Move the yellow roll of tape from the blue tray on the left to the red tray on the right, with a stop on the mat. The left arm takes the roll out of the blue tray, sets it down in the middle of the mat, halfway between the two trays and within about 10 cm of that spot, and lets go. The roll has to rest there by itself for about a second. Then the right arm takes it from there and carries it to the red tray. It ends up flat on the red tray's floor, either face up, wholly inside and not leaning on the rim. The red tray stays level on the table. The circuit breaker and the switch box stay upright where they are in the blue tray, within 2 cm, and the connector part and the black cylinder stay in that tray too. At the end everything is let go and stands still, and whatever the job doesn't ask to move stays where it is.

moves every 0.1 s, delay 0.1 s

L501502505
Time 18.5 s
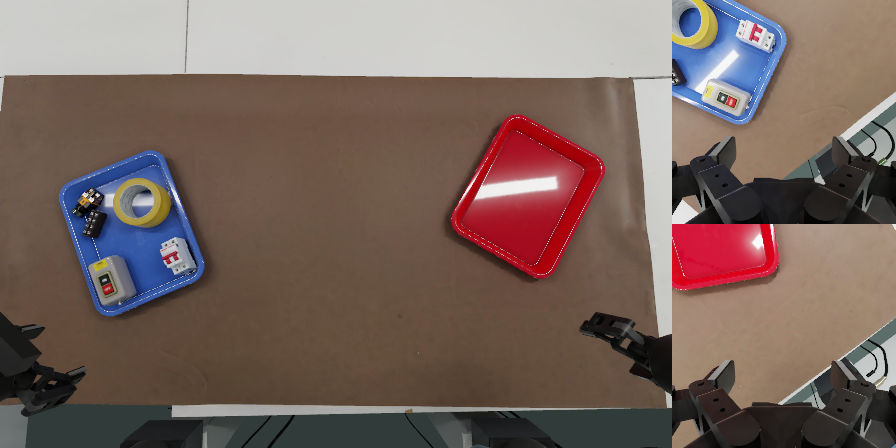C583 R604644221500600498576499435085 L397643220502600502576499435085

L503506518
L506515537
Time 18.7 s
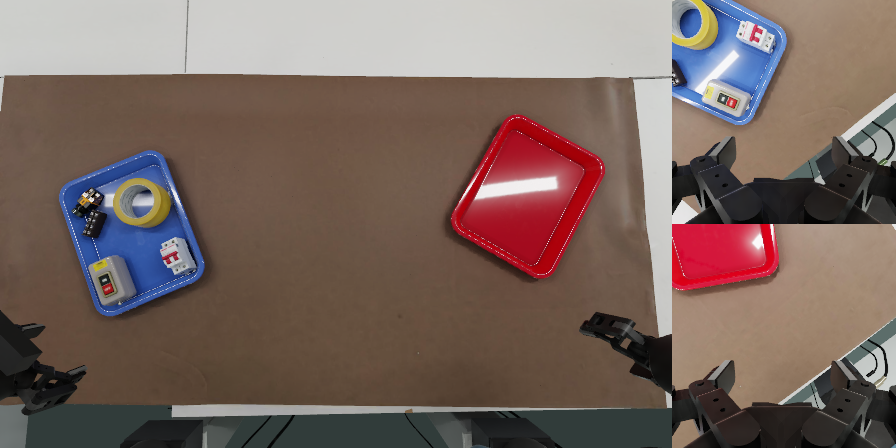C583 R604644221500600498576499435085 L397643221503600502576499435085

L507525555
L507537569499500501500
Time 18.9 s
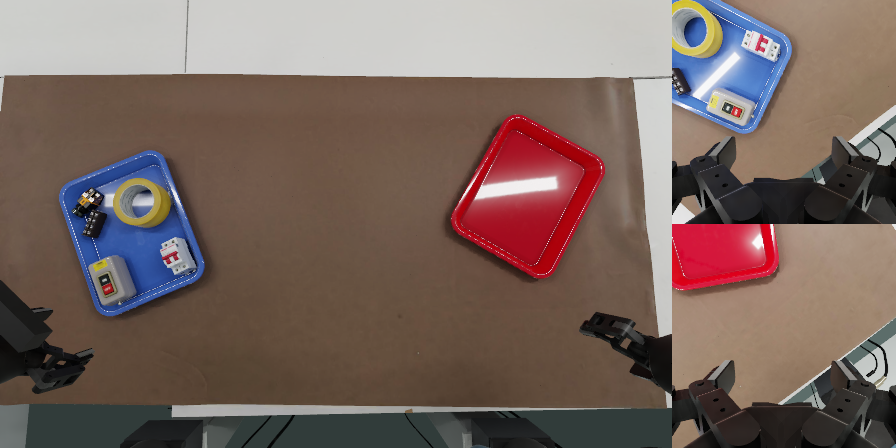C583 R604644221500600498576499435085 L398646229503600502576499435085

L504548577
L500560580
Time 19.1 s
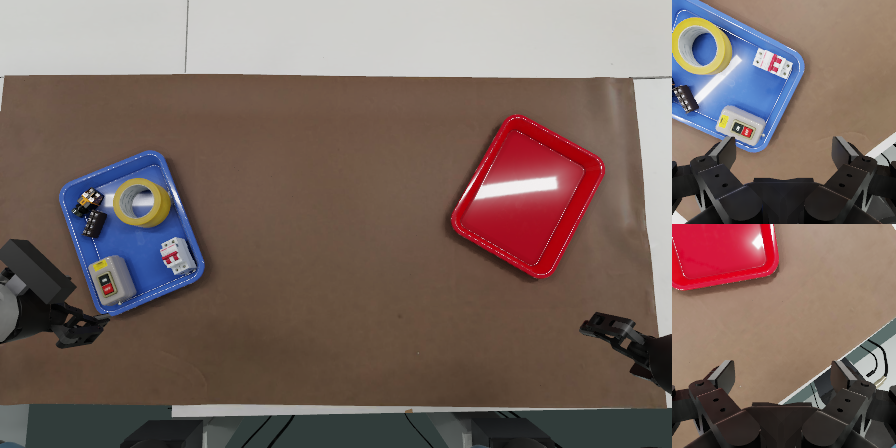C583 R604644221500600498576499435085 L400653242502600502576499435085

L494569578499500501500
L490575571
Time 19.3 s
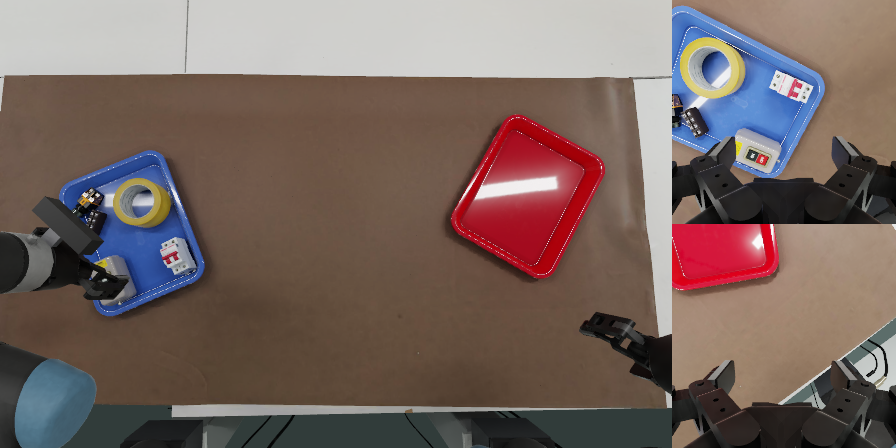C583 R604644221500600498576499435085 L400664257502600501576500435085

L487575561
L487569548499500501500
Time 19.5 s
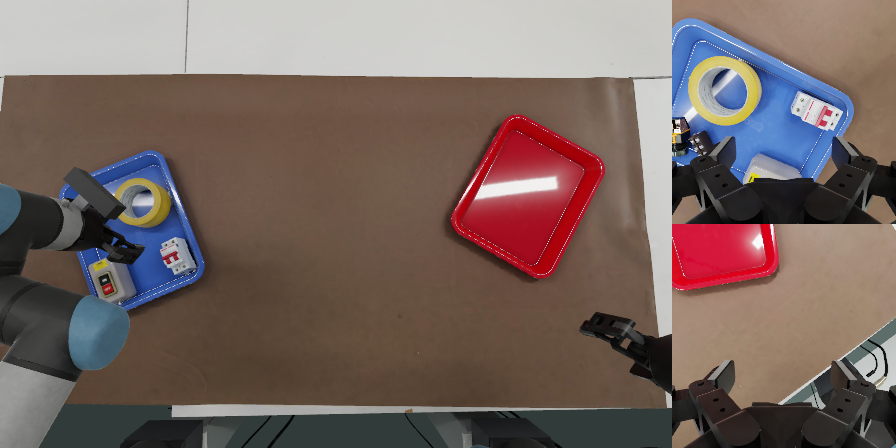C583 R604644221500600498576499435085 L398677270501600501576500435085

L488556534
L491537520
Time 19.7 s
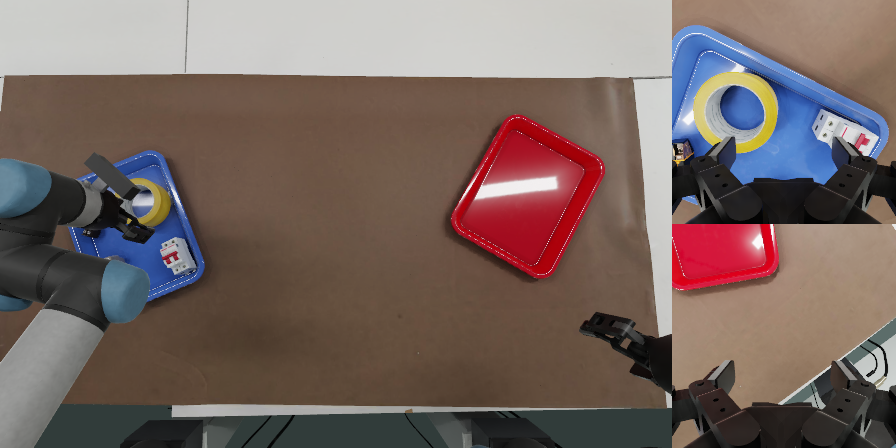C583 R604644221500600498576499435085 L396689279501600501576500435085

L495518508
L498506501
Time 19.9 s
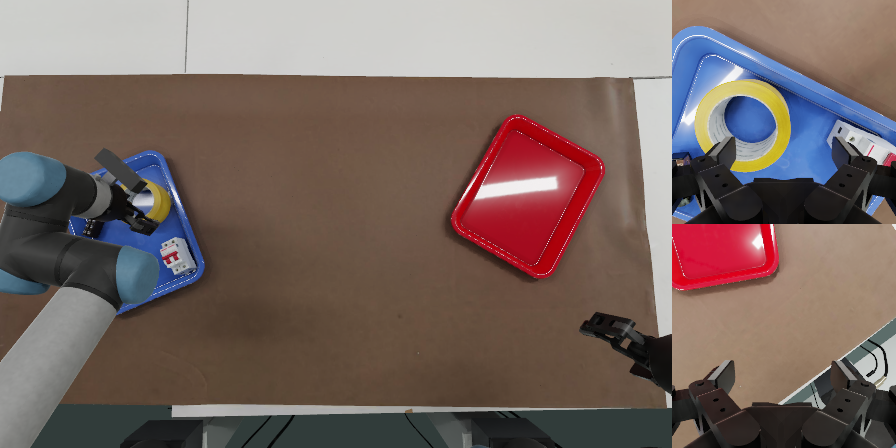C583 R604644221500600498576499435085 L395695282501600501576500435085

L499502499
L499502499
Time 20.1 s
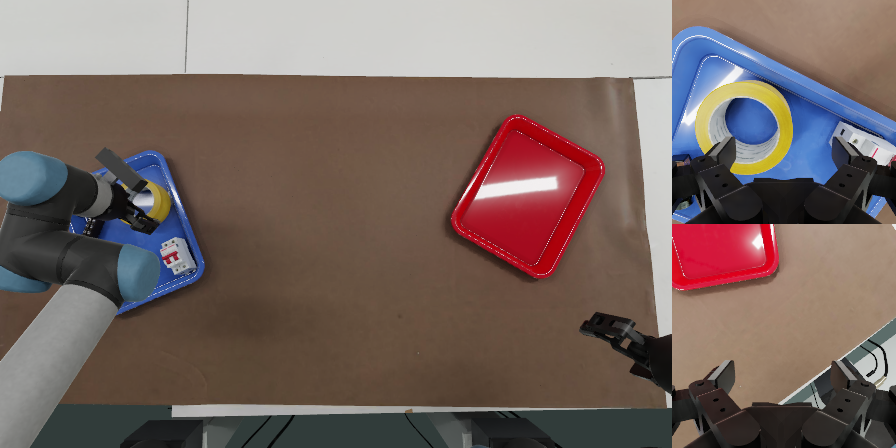C583 R604644221500600498576499435085 L395696282500600500576500435085

L499502499
L499501499
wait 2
L500507499499500500463
L500513499499500500463
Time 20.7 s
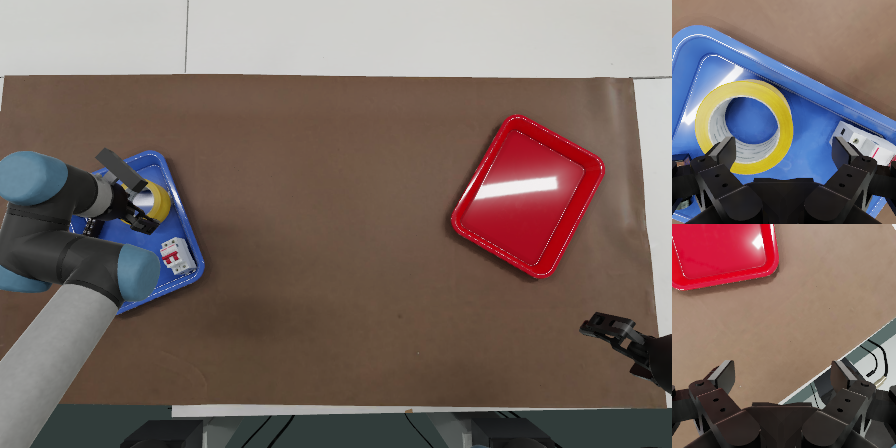C583 R604644221500600498576499435085 L395696282500600500576500435084

L500517499500500500465
L500517499500500500479
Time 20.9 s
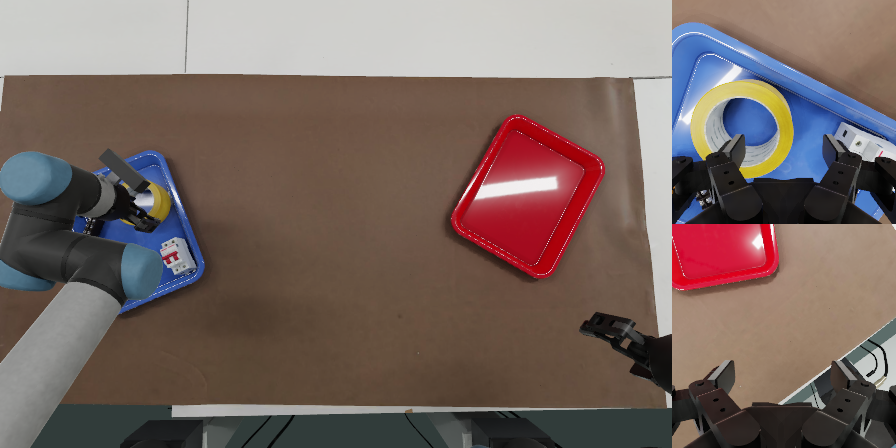C583 R604644221500600498576499435085 L395699282500600500576500435062

L500517499500500500493
L500517500
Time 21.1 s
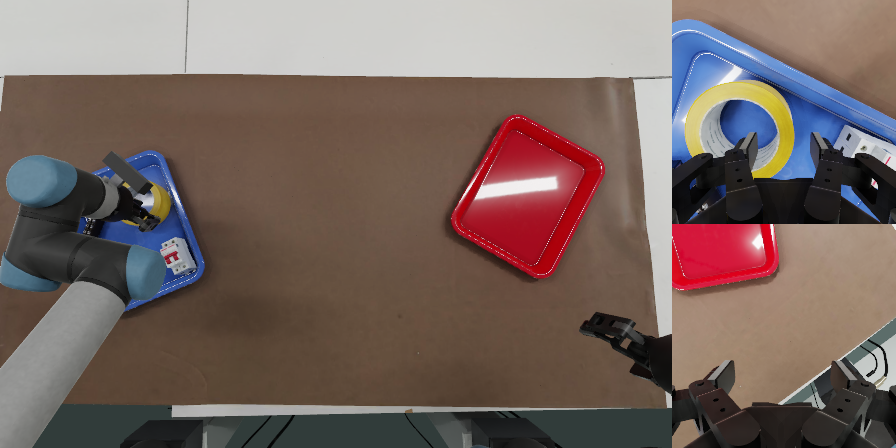C583 R604644221500600498576499435085 L395701282500600500576500435048

L500517499
L500518499
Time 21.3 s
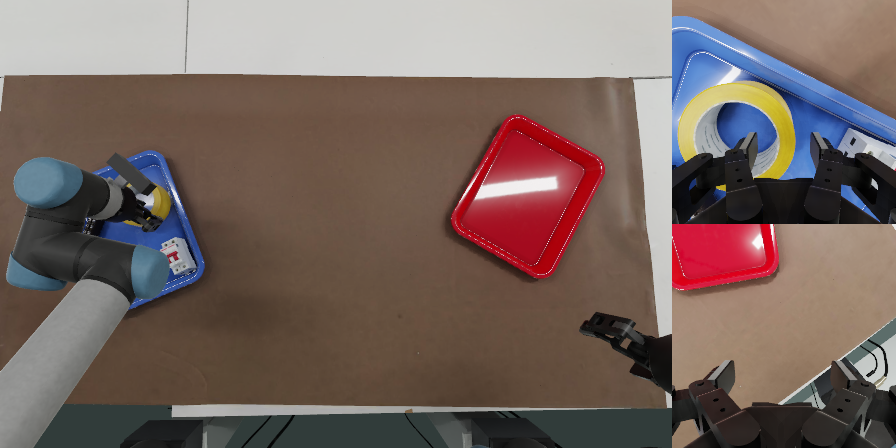C583 R604644221500600498576499435085 L395704282500600500576500435048

L500518498
L500518499
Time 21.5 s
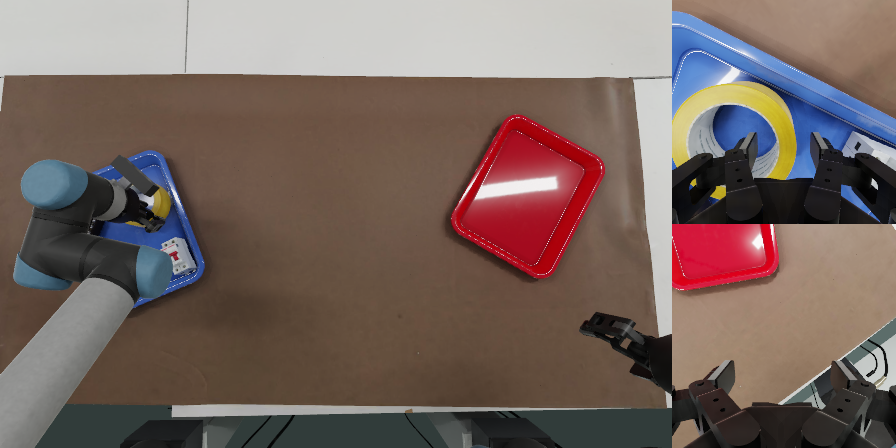C583 R604644221500600498576499435085 L395707282500600500576500435048

L500517499
L500517499
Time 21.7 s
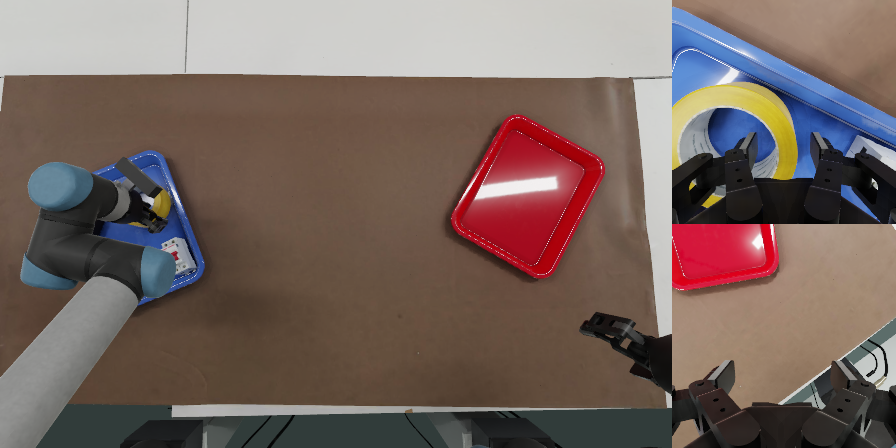C583 R604644221500600498576499435085 L395710282500600500576500435048

L500511498
L500506498
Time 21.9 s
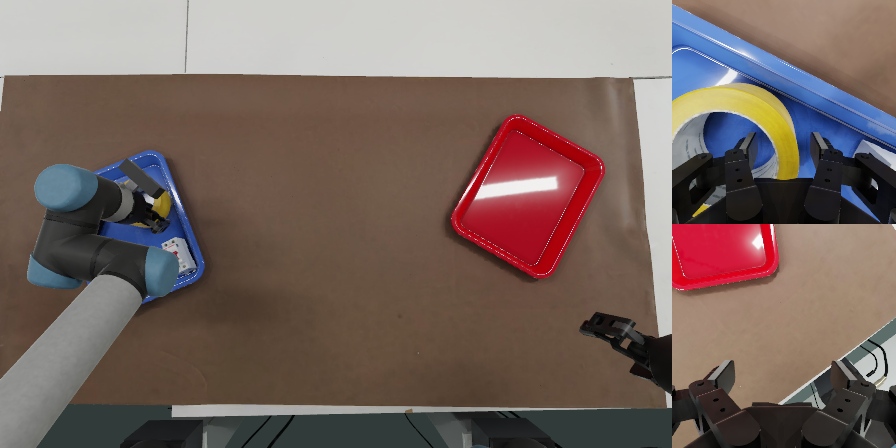C583 R604644221500600498576499435085 L395713283500600500576500435048

L500502499
L500500499
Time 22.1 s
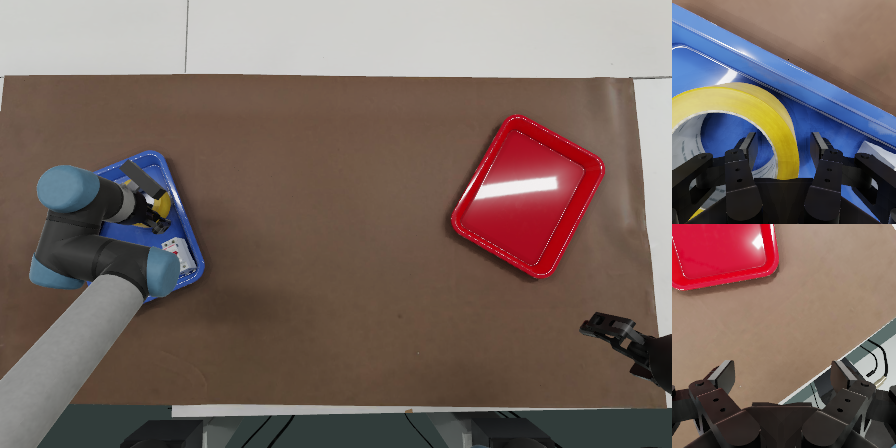C583 R604644221500600498576499435085 L394714282500600500576500435048

L500499499
L500497499500500500460
L501495500500500500460
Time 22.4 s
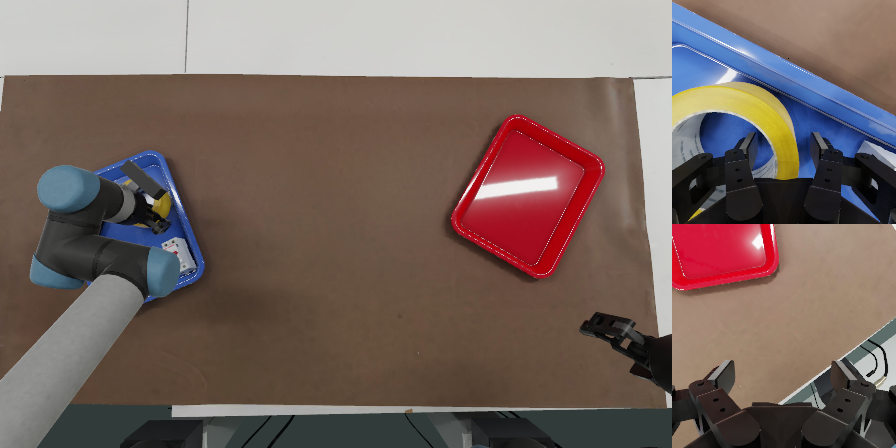C583 R604644221500600498576499435085 L394714282500600500576500435047

L501494500500500500460
L501493500500500500468
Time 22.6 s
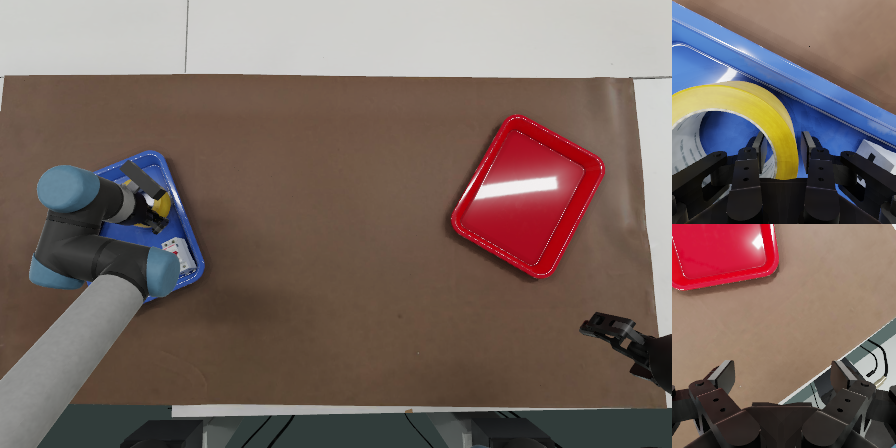C583 R604644221500600498576499435085 L394714282500600499576499435026

L501492501501500500481
L501490502501500500481
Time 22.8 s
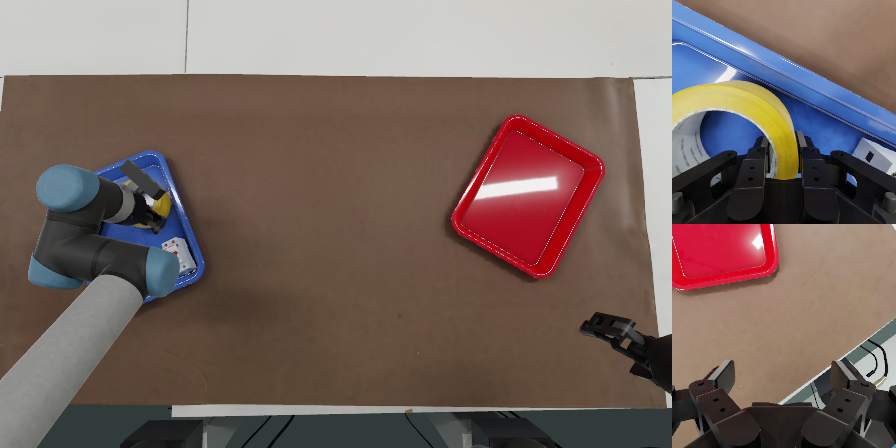C583 R604644221500600498576499435085 L394713282500600499576499435020

L501485502501500500481
L501482502
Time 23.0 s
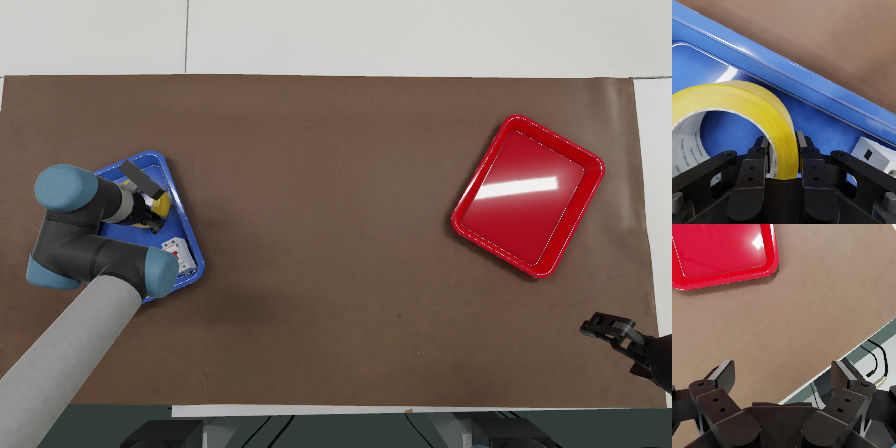C583 R604644221500600498576499435085 L394712282500600499576499435020

L501479502
L501479503
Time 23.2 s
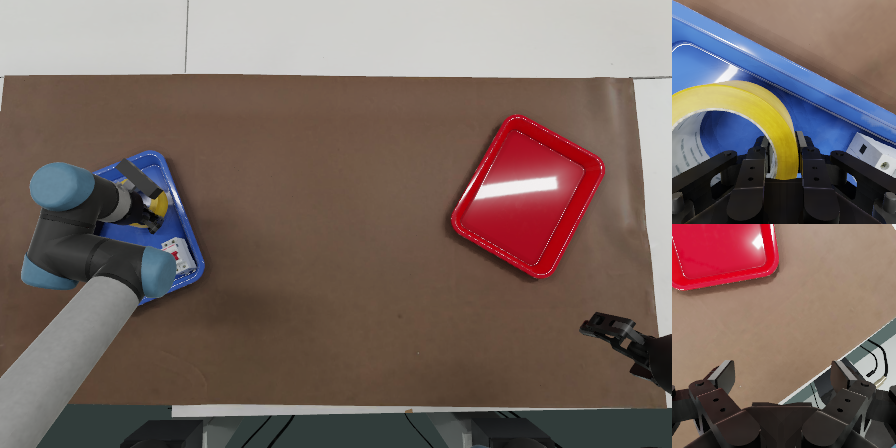C583 R604644221500600498576499435085 L394710281500600499576499435020

L501479502
L501479503
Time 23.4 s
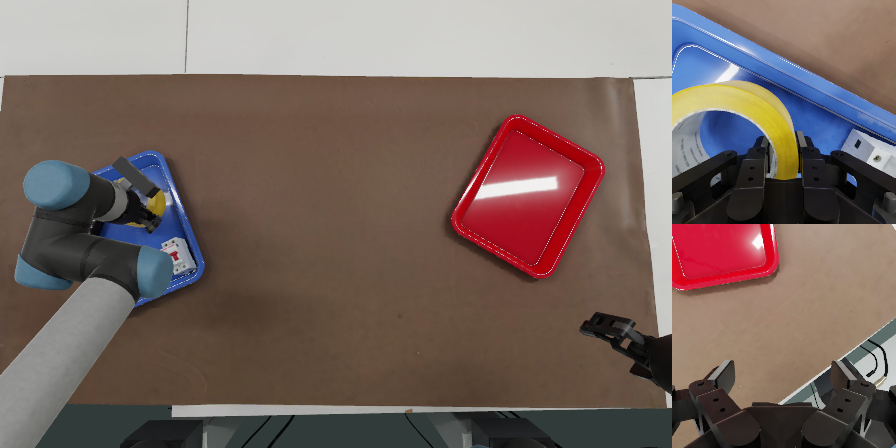C583 R604644221500600498576499435085 L394707281500600499576499435020

L501479502
L501485503
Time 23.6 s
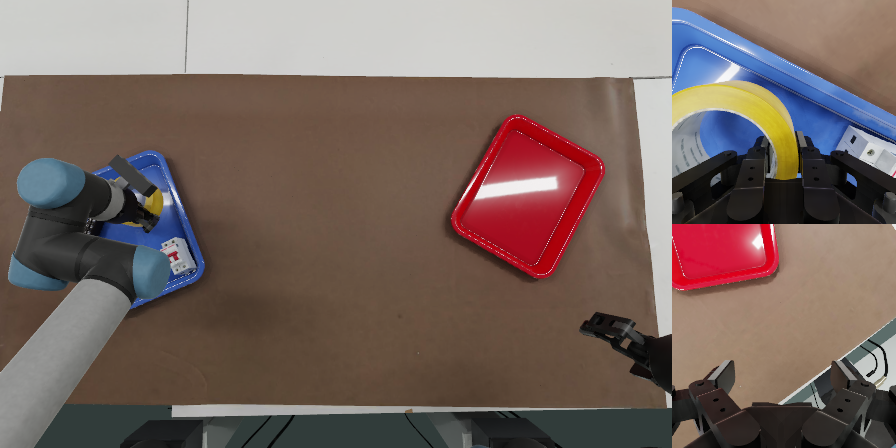C583 R604644221500600498576499435085 L394704281500600499576499435020

L501491502
L501495503
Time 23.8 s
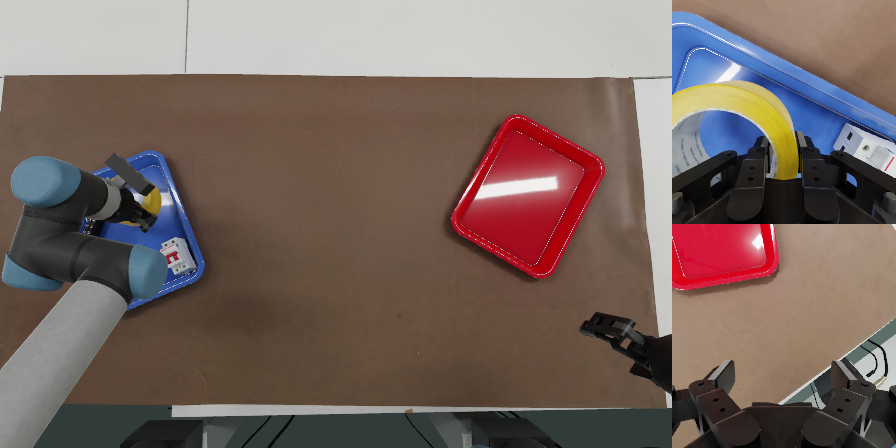C583 R604644221500600498576499435085 L394702281500600499576499435020

L501495503
L501495502
L501495502
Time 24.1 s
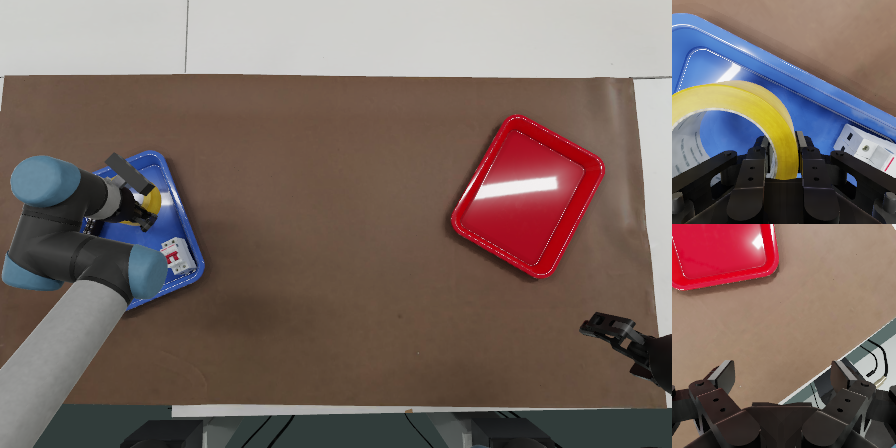C583 R604644221500600498576499435085 L394702282500600499576499435020

L501496501
L501498501
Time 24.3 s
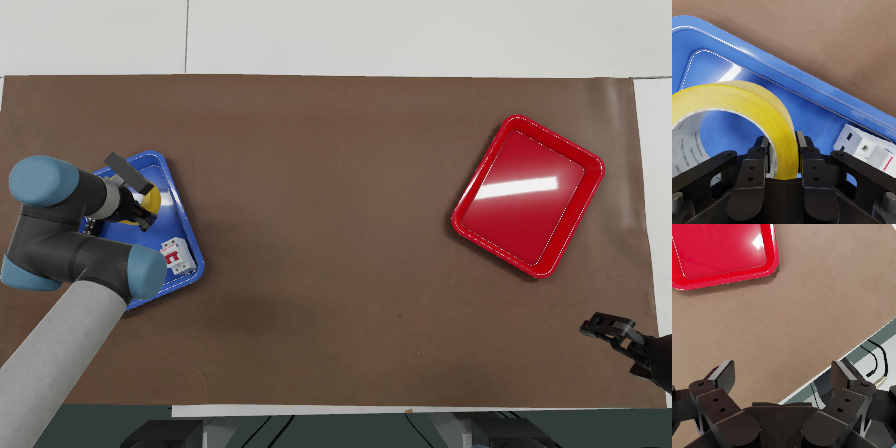C583 R604644221500600498576499435085 L394701282500600499576500435020

hold
hold
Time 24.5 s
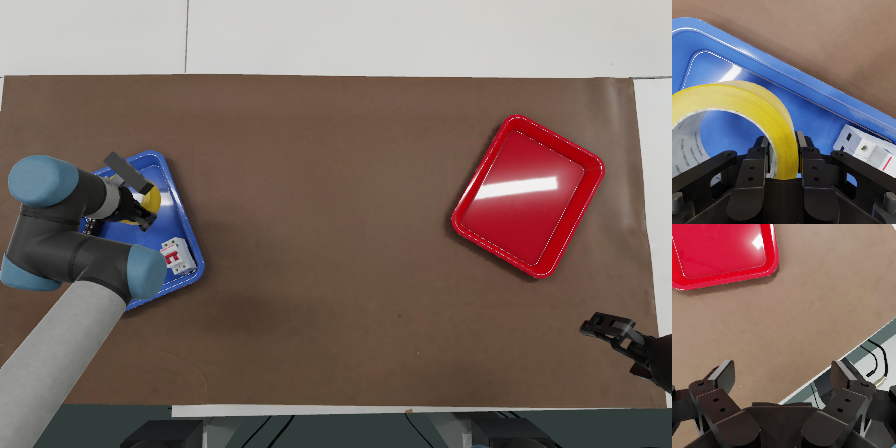C583 R604644221500600498576499435085 L394701282500600500576500435020

hold
L512500504
L542501514
L587504523
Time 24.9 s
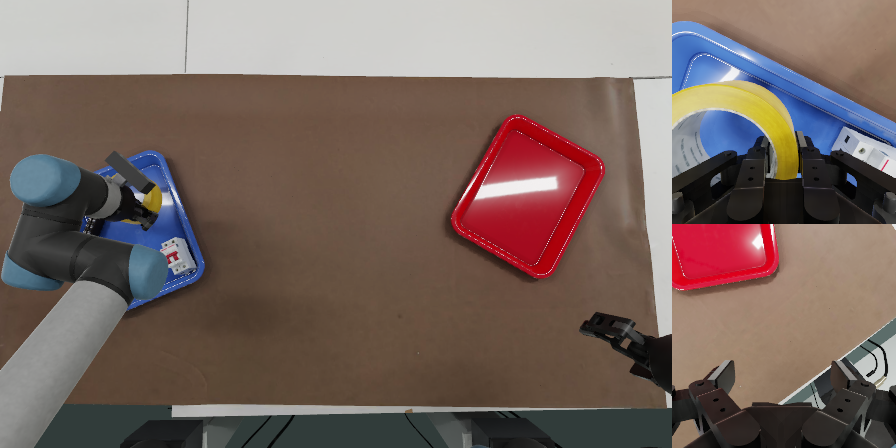C583 R604644221500600498576499435085 L397701283500600500576500435020

L629508525
L660512515
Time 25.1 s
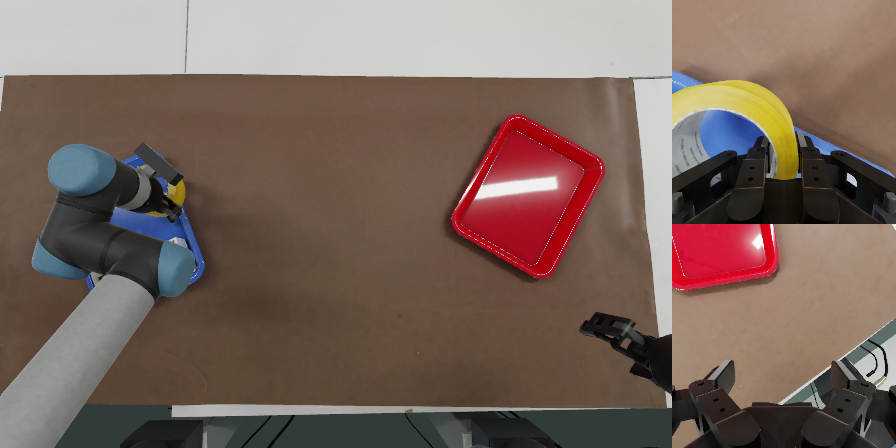C583 R604644221500600498576499435085 L415701288500600500576500435020

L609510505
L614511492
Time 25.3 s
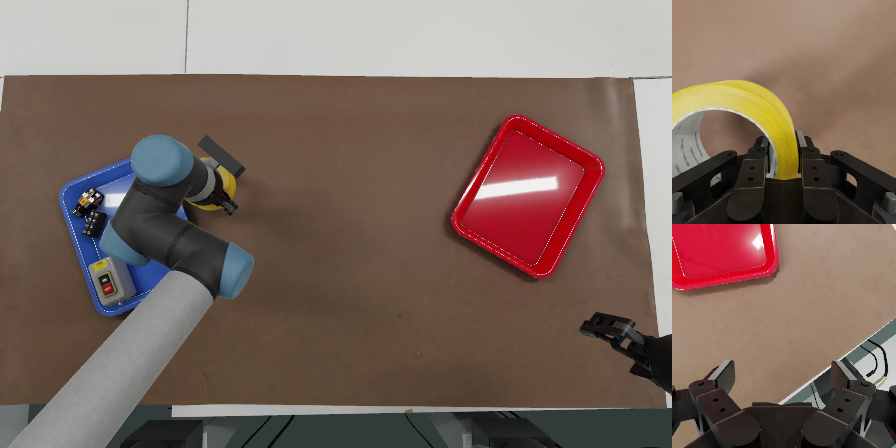C583 R604644221500600498576499435085 L443702290500600500576500435020

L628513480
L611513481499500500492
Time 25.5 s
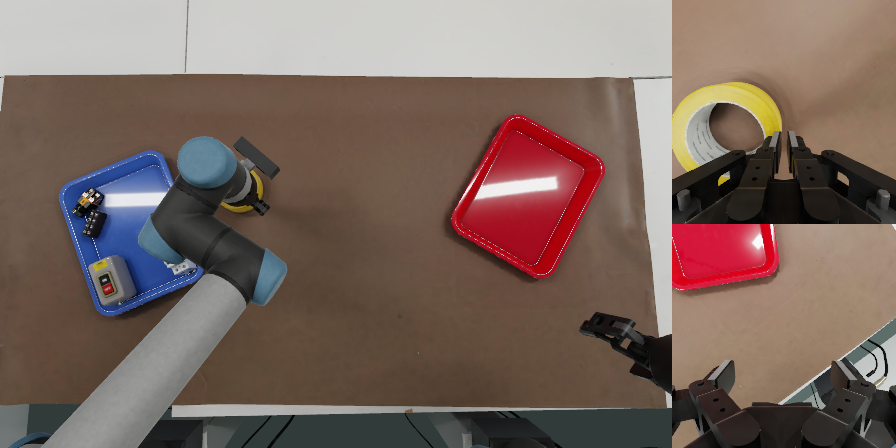C583 R604644221500600498576499435085 L462703289500600501576500435005

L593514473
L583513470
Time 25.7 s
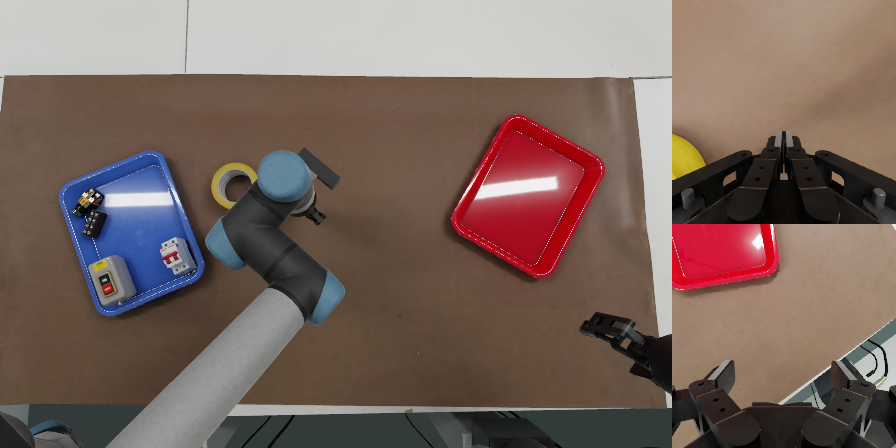C583 R604644221500600498576499435085 L483705285501600501576500435001

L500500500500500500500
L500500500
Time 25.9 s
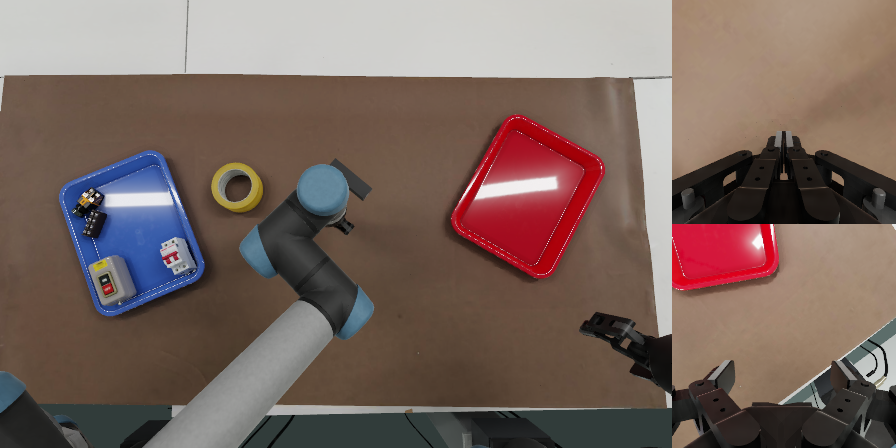C583 R604644221500600498576499435085 L497706280501600501576500435001

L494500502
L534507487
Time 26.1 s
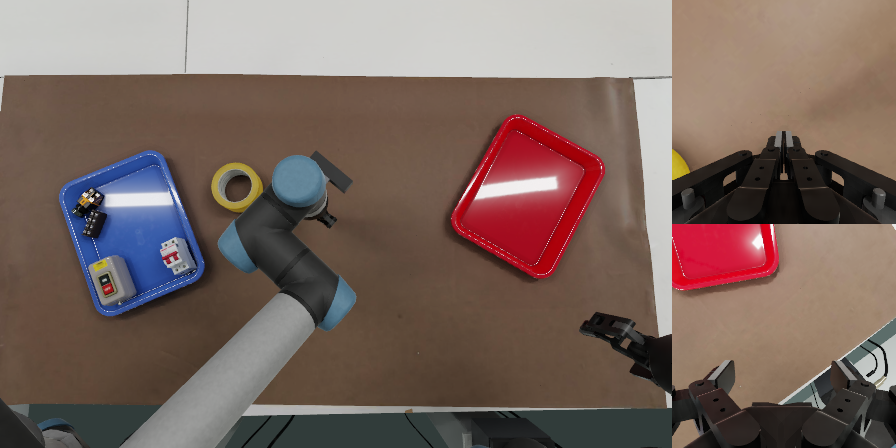C583 R604644221500600498576499435085 L492705282501600501576500435001

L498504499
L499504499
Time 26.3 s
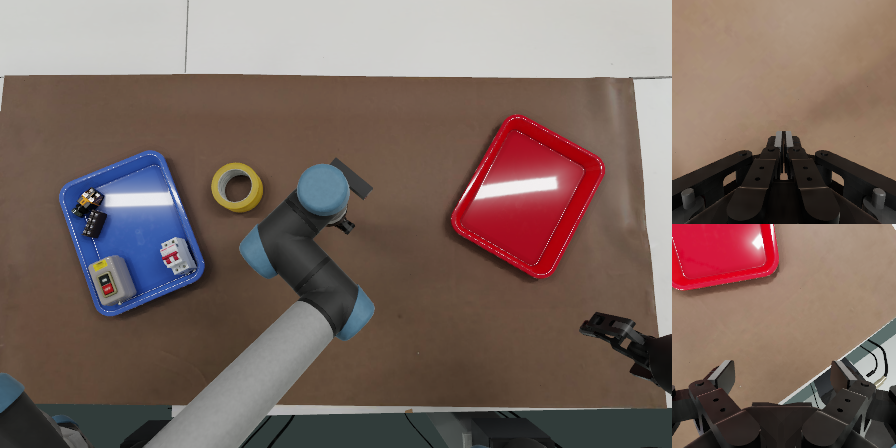C583 R604644221500600498576499435085 L497705281501600501576500435001

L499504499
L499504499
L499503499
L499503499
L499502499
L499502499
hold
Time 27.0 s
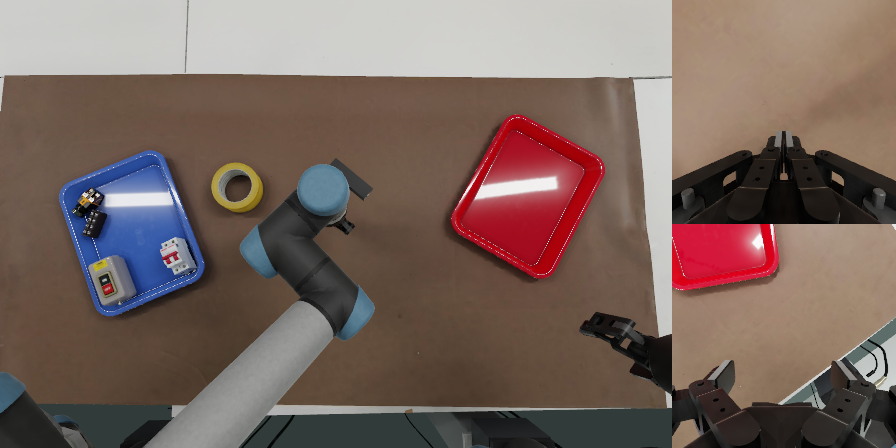C583 R604644221500600498576499435085 L497706280501600501576500435001

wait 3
L500496500500500500540
L500490500500500500540
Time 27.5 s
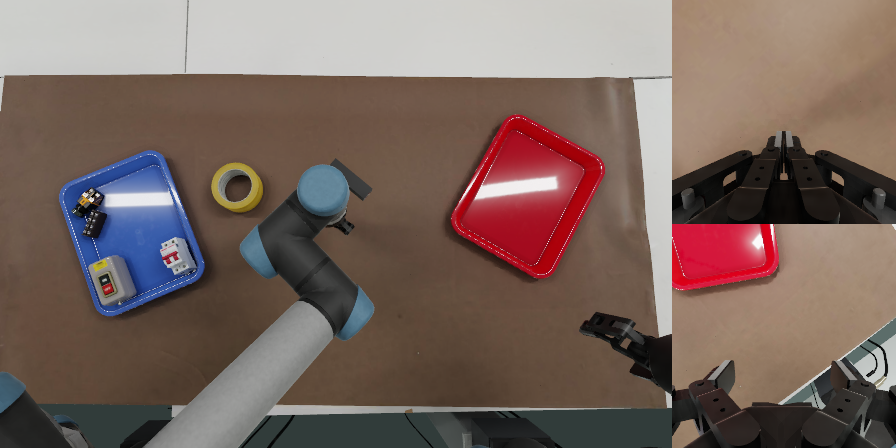C583 R604644221500600498576499435085 L496706280501600501576500435002

L500491501500500500540
L501492501500500499534
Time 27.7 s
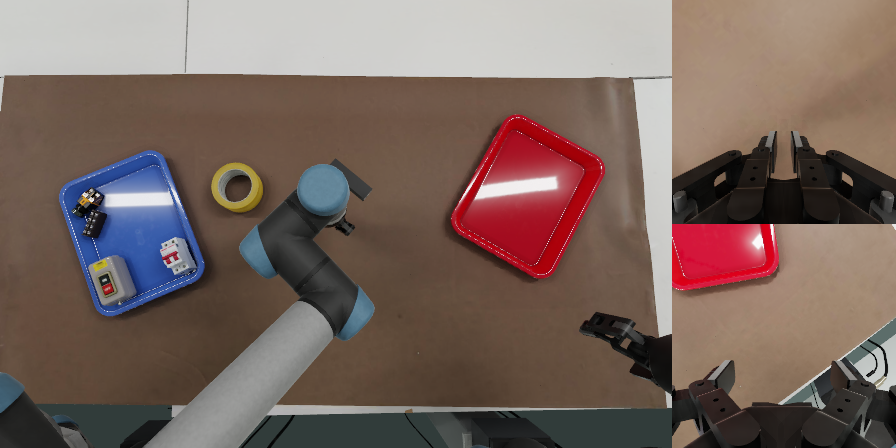C583 R604644221500600498576499435085 L496705280500600500576500435020

L501495502501500499523
L501495502501500499511
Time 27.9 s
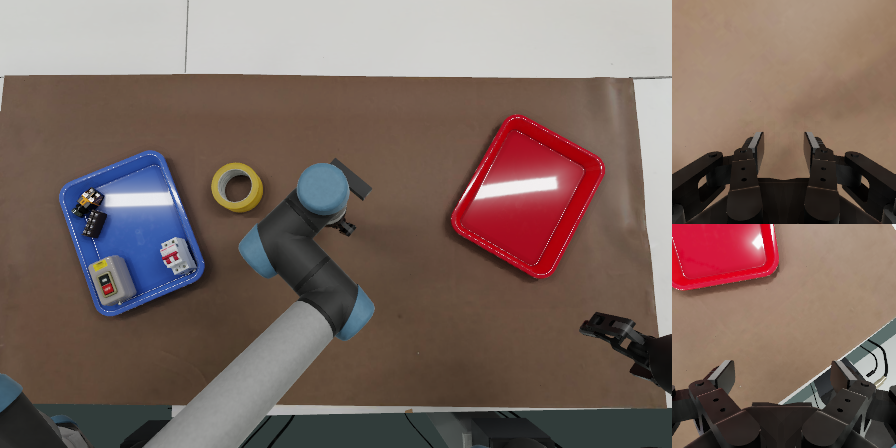C583 R604644221500600498576499435085 L496705280500600500576500435042

L501495502
L501495501
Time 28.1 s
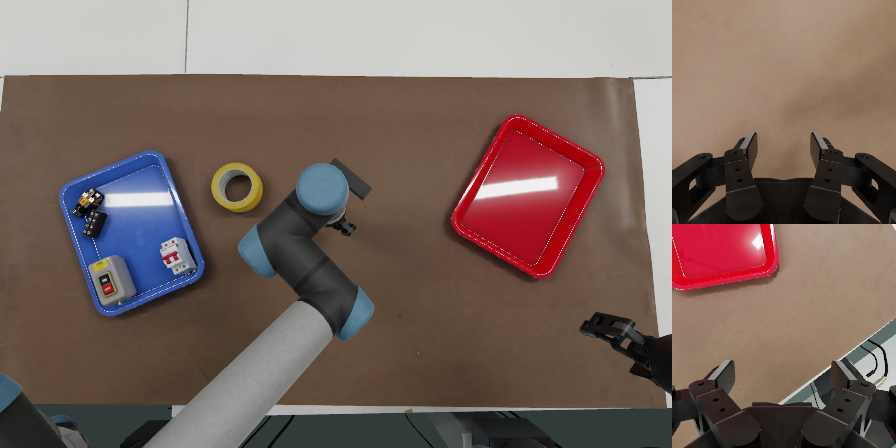C583 R604644221500600498576499435085 L496705280501600500576500435048

L501496501
L501497501
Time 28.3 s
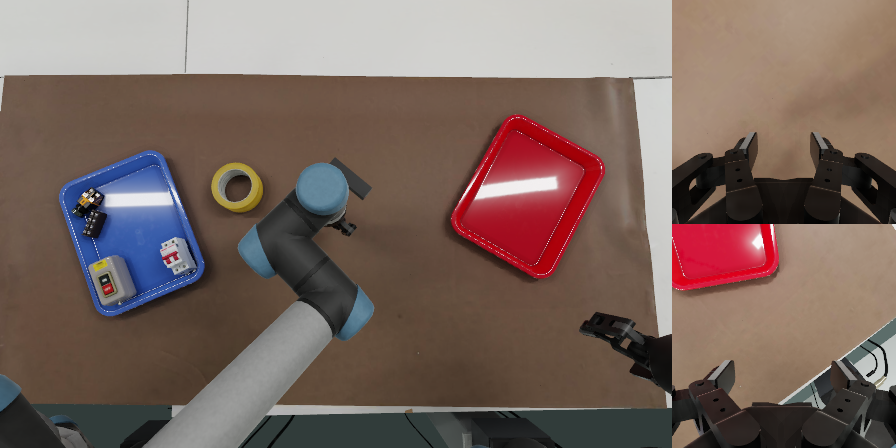C583 R604644221500600498576499435085 L496704280501600500576500435048

L501498501
hold
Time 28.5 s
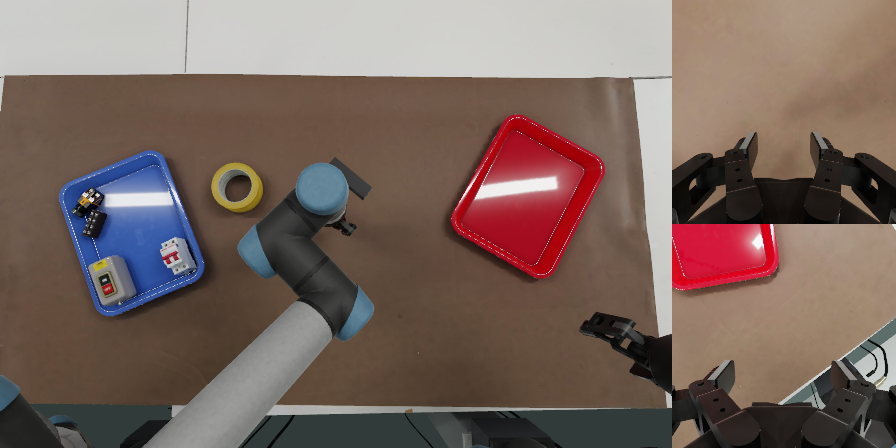C583 R604644221500600498576499435085 L496704280501600500576500435048

hold
L472498511
L409497529500500501500
L353496538
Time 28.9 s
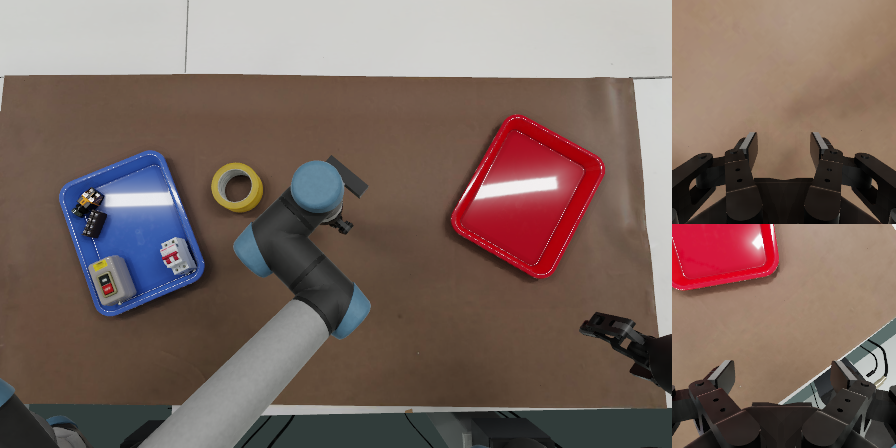C583 R604644221500600498576499435085 L490703283501600501576500435048

L391497525
L426499511
